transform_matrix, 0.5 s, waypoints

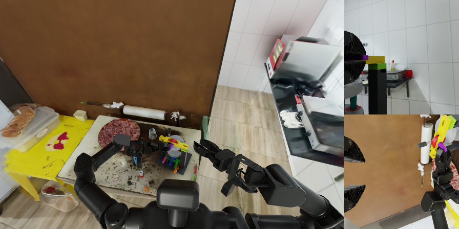R 280 -88 594, 71 65 -28, -55 76 34, 36. L 446 55 282, 7 -100 0, 1 0 -100, 9. Camera -121 26 1207, 68 1 -73, 4 -100 2
right matrix: -0.434 -0.554 0.711 0.280 0.090 0.758 0.646 -0.088 -0.897 0.344 -0.279 0.594; gripper: 0.036
left matrix: -0.997 0.005 0.072 0.446 -0.072 -0.001 -0.997 0.055 -0.005 -1.000 0.001 0.282; gripper: 0.009

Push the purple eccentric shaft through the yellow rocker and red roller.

right matrix: -0.432 -0.555 0.711 0.280 0.090 0.758 0.646 -0.088 -0.897 0.343 -0.278 0.594
left matrix: -0.997 0.003 0.078 0.448 -0.078 -0.007 -0.997 0.055 -0.003 -1.000 0.007 0.282; gripper: 0.020
